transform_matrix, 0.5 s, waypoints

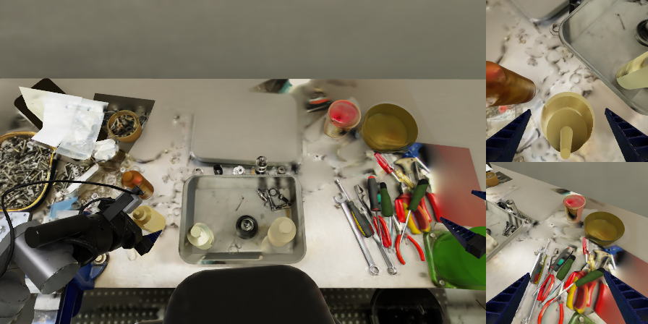R 247 -510 235, 70 42 -58, 51 -86 -1, 103. L 302 220 97, 38 -41 -83, -74 -67 0, 103. Camera 145 -24 866, 36 -3 -93, -8 -100 0
right matrix: 0.500 0.505 0.703 0.247 0.284 -0.863 0.418 -0.510 0.818 -0.009 -0.575 0.235; gripper: 0.103
left matrix: 0.555 -0.741 0.379 0.302 -0.615 -0.672 -0.413 0.220 0.560 -0.004 -0.829 0.097; gripper: 0.103

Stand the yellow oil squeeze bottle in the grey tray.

left matrix: 0.556 -0.741 0.377 0.303 -0.614 -0.672 -0.414 0.217 0.560 -0.001 -0.828 0.095; gripper: 0.063
